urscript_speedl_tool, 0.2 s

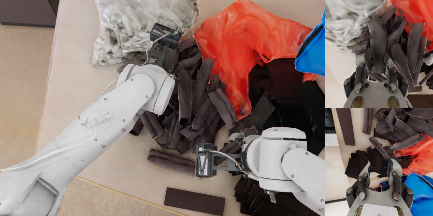R 177 952 136, -12 97 19, 2 -19 98, 47. L 1 1016 344, 13 89 44, 93 3 -35, 34. Camera 1123, 0 97 24, 100 0 0

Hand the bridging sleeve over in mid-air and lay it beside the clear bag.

speedl(in_tool([0.078, -0.081, 0.118, -0.17, -0.44, -1.29]), a=5) # right
rq_move(158) # right
speedl(in_tool([0.019, -0.013, -0.115, 0.00, -0.01, 0.00]), a=5) # left
rq_move(255) # left
